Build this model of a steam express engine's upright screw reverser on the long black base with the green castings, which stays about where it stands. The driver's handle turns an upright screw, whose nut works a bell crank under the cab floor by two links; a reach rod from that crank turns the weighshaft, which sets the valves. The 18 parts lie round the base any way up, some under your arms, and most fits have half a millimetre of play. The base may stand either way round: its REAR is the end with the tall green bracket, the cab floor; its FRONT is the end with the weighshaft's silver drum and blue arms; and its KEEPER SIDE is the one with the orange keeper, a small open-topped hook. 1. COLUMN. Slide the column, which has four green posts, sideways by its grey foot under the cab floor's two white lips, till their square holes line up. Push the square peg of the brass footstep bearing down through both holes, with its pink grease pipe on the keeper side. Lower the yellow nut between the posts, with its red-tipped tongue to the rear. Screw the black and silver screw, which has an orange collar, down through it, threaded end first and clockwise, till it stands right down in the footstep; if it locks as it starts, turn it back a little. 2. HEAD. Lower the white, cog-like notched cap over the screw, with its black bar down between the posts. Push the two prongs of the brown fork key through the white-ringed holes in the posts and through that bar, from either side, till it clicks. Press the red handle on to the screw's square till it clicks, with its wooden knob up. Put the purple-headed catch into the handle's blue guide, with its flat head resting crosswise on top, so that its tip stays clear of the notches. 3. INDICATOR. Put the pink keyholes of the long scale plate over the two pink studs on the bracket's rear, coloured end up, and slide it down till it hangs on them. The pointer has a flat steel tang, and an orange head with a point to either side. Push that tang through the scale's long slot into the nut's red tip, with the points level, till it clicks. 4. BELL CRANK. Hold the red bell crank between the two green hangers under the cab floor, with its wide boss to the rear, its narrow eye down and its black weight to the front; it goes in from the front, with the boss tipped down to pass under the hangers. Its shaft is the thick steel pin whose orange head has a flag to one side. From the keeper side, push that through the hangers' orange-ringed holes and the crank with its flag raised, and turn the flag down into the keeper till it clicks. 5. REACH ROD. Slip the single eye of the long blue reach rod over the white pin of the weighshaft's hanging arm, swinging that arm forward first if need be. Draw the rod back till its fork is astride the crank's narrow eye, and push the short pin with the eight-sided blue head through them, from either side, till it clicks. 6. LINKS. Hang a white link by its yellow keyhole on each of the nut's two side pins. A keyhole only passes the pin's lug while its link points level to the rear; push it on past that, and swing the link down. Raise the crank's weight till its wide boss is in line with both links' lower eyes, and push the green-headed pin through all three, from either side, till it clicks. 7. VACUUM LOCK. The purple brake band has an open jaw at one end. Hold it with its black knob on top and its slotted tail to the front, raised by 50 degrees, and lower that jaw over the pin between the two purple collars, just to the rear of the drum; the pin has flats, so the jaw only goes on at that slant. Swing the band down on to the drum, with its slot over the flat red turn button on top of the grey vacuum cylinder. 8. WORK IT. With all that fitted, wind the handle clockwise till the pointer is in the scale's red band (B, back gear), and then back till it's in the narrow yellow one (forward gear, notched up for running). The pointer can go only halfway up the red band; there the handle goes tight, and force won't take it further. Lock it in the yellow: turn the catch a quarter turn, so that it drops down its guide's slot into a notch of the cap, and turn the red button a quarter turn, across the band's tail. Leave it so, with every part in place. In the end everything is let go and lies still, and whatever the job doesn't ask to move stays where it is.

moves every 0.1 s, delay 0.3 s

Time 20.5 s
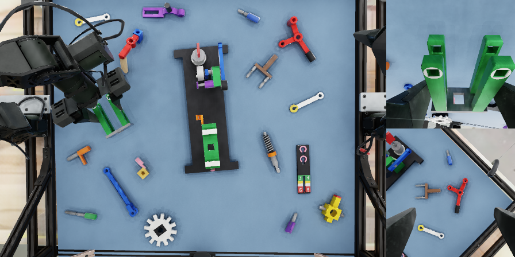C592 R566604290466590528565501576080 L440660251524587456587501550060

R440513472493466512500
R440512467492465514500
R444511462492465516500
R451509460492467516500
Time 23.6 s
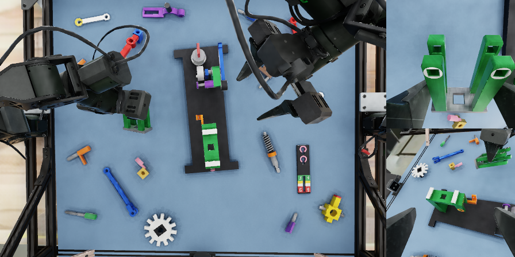C592 R520614257439561449460532586080 L458658253538590481590459484060

L541482486531528481490
L541478480532528480490
L539473476532526480490
L535471472531523481490
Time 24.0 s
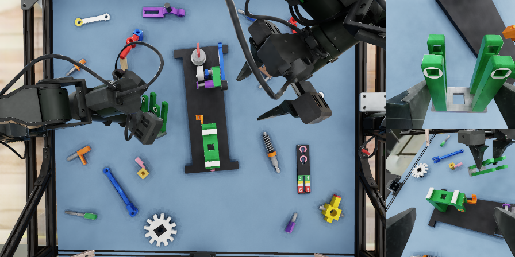C592 R520614257439561449460532586080 L471654251553585496567456440060

L529470470528519482490
L523470472524515483490
L516474476520512486490
L511480481515508489490
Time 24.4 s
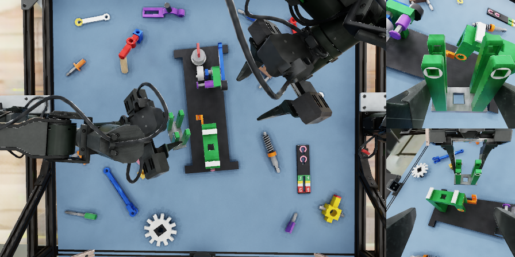C592 R520614257439561449460532586080 L486644241574567507530478407060

L506488487508505494490
L503495495503501498490
L501498499
hold
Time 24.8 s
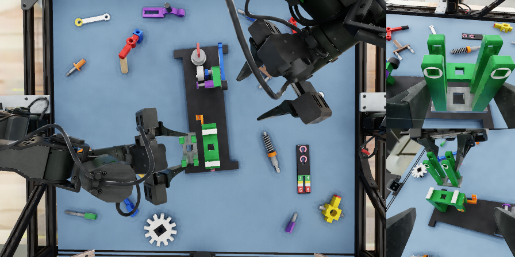C592 R520614257439561449460532586080 L492635232585551510512499401060

hold
hold
L502499500
L504500500
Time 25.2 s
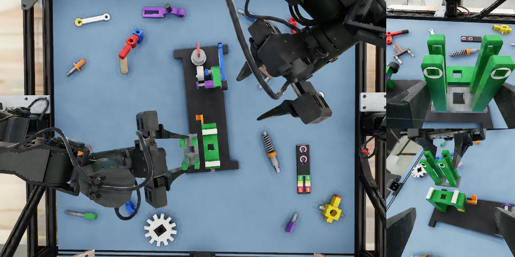C592 R520614257439561449460532586080 L493634231586550510512500401060

L505499500
L505499500
L505501501
L504500501
L504501500
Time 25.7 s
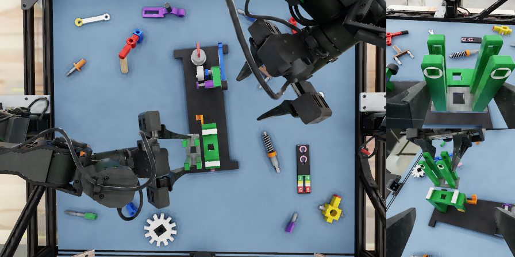C592 R520614257439561449460532586080 L494634231586550510512500401060

L505501500
L505500501
L505500500
L505499500
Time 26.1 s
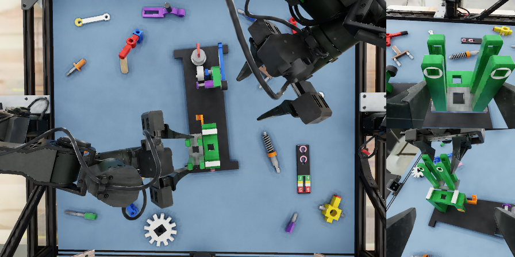C592 R520614257439561449460532586080 L496634231586550510512500401060

L505500499
L505500500
L505501500
L505500500
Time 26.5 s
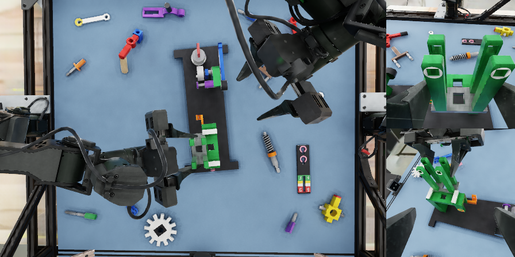C592 R520614257439561449460532586080 L498634231586550511512500401060

L504500501
L504500501
L505500500
L505499500
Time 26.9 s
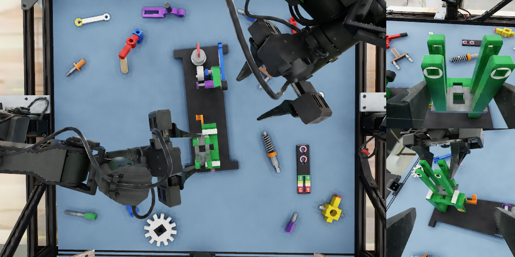C592 R520614257439561449460532586080 L499634232586550511513500401060

L504499500
L504500500
L505500500
L505499500
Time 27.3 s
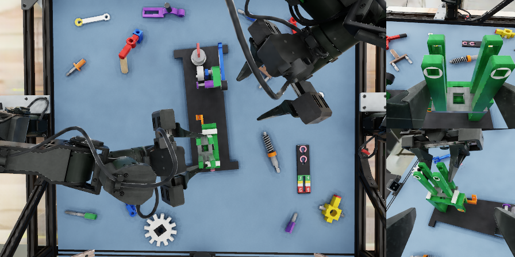C592 R520614257439561449460532586080 L501634232586550511512500401060

L503500500
L504499500
L504500499
L505500500
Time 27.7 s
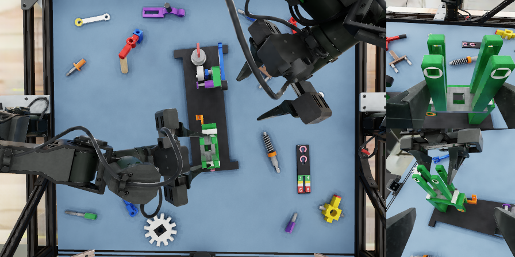C592 R520614257439561449460532586080 L503634232586550511512500401060

L504500500
hold
hold
hold
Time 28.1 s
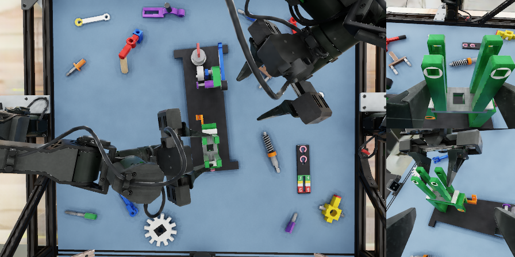C592 R520614257439561449460532586080 L504634232586550511513500401060

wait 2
L500499499500501499516
L500500499500501500516
L500500500500500500514
hold
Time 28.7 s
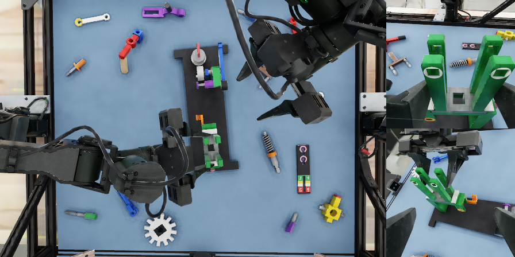C592 R520614257439561449460532586080 L504634232586550511512500401060

hold
hold
hold
L495498500
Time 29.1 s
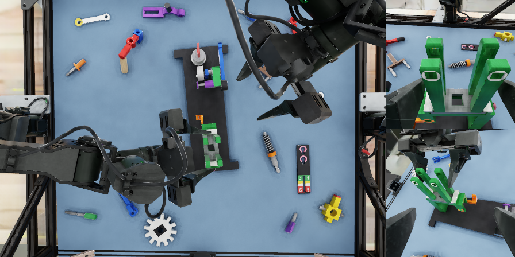C592 R520614257439561449460532586080 L505634232586550510512500401074

L491496501500499501500
L489494500
L488493499
L488487499
L487481499
L487477499
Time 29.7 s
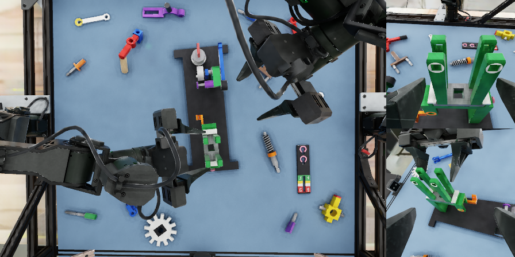C592 R520614257439561449460532586080 L501632232586551511512500401074

L487476499
L492486499
L498495499
hold
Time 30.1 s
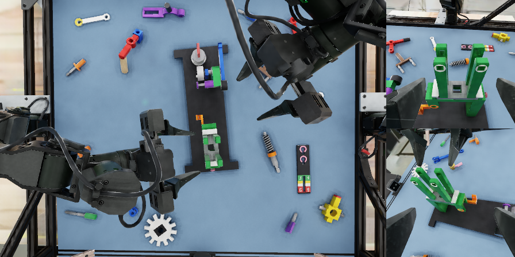C592 R520614257439561449460532586080 L496625231586551511512500401074

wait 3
L498503500501502501500
L493513500504506505500
L485528499507512511500
L476539497510519515500
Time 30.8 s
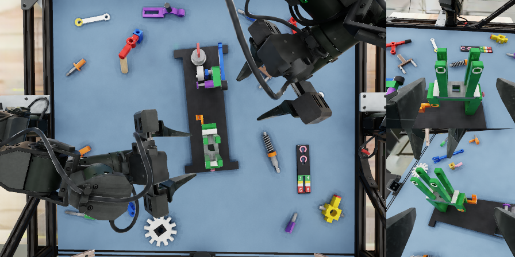C592 R520614257439561449460532586080 L495622231586551511512500401074

L467547497511524518500
L459550495510528519500
L453550493507530519500
L449547491504530518500
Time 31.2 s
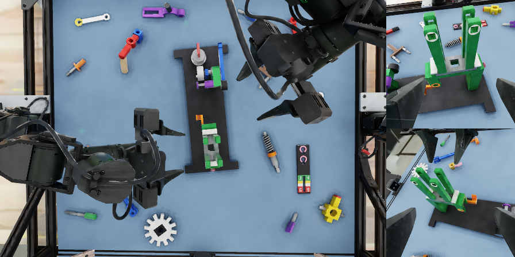C592 R520614257439561449460532586080 L488634230577563501492511401074

L448540490501529516500
L450533491498526513500
L457524491496522509500
L466517492496516506500
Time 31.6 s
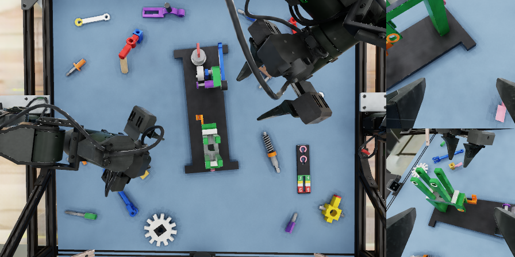C592 R520614257439561449460532586080 L469653227554581479451511414074

L479509495497510504500
L492503498499504502500
hold
hold
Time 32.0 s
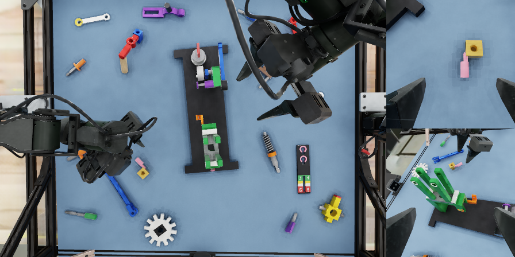C592 R520614257439561449460532586080 L454662224537585464430501429074

hold
hold
L501504498500500500460
L503507497500500500460
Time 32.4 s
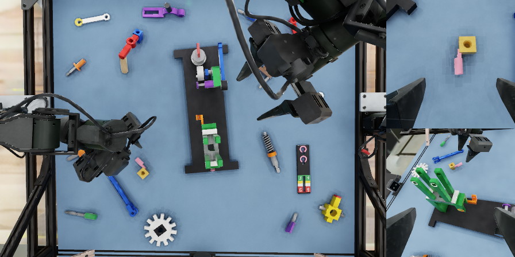C592 R520614257439561449460532586080 L452662224534586462427499432074

L503508496500500500465
L503508497500499500485
L502505498500499500495
L502505499
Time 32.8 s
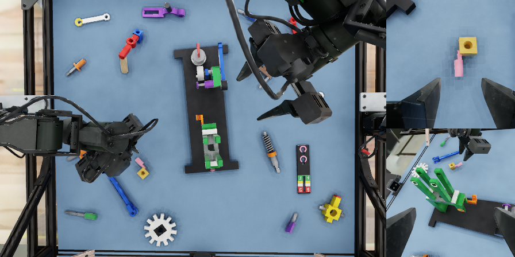C592 R520614257439561449460532586080 L453664223535586461427499432038

L502505499
L502506498
L502505498
L501504498
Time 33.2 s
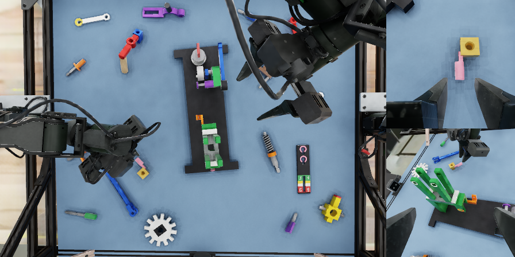C592 R520614257439561449460532586080 L454666222535586462428499431028

L501504498
L501504498
L501504499
L502504499
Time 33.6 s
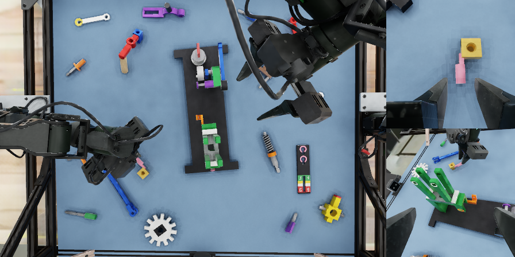C592 R520614257439561449460532586080 L454668221535586462428499431028

L501504498
L501504498
L501504498
L501505498
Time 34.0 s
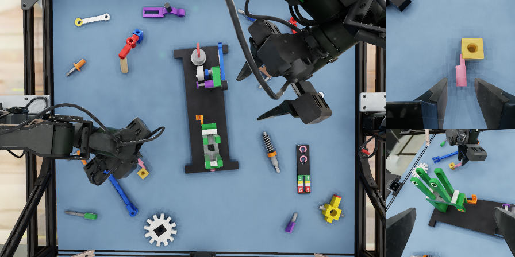C592 R520614257439561449460532586080 L455670221535586462428499431028

L502504499
L502504499
L501502499
hold
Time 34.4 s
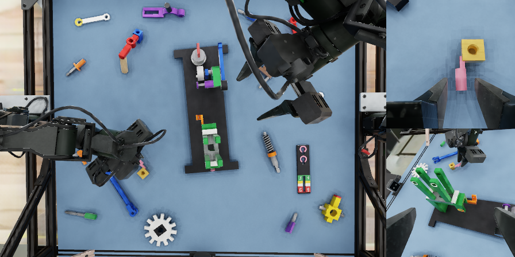C592 R520614257439561449460532586080 L455671220535586462428499431028

hold
hold
hold
hold
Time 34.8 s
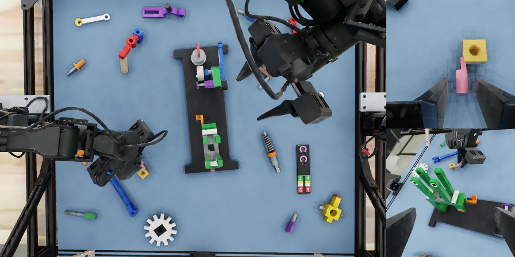C592 R520614257439561449460532586080 L456672219535586462428499431028

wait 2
L499500500500500500472
L500500500499500500472
L500500500500500500484
L499501500500500501490
L500500499500501500490
L500500500500501500490
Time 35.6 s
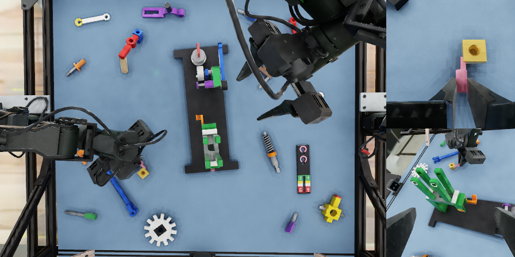C592 R520614257439561449460532586080 L456672220535585461428498431011

L500489500
L500477500
L502470500
L501471500
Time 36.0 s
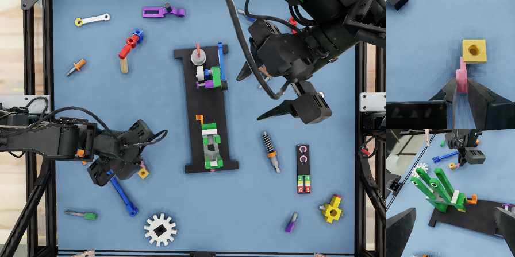C592 R520614257439561449460532586080 L456671220534586461427498431011

L501483500
L500494500
hold
hold
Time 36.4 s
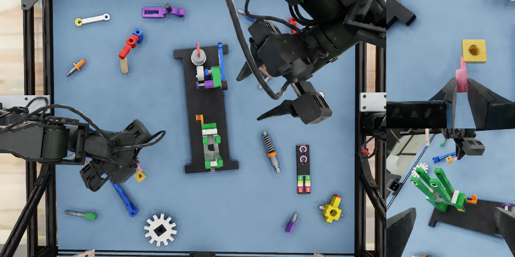C592 R520614257439561449460532586080 L456661220534586461427498431011

hold
L502498501500498500490
L510494503501493501490
L519490506502487502490
L527485510502480502490
L532481513503475502490
L535477514502472502490
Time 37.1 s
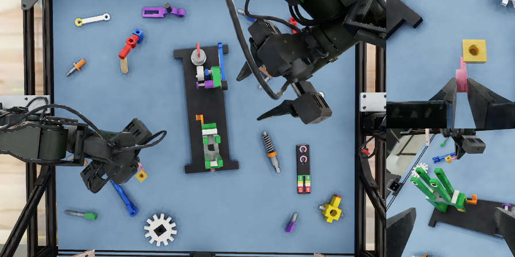C592 R520614257439561449460532586080 L458659221536586464432498427011

L536474515501470501490
L536474515501470499490
L534473515501471498490
L529475514500473497490
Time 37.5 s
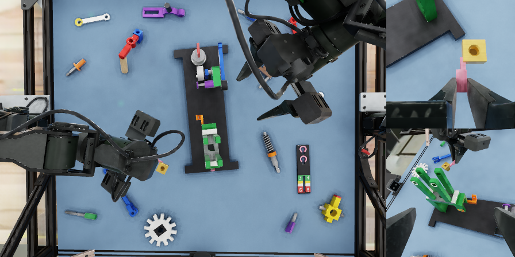C592 R520614257439561449460532586080 L471652226543588481461499408011

L524478512499477497490
L518483509500482497490
L511490505500489498490
L505496501500496499490
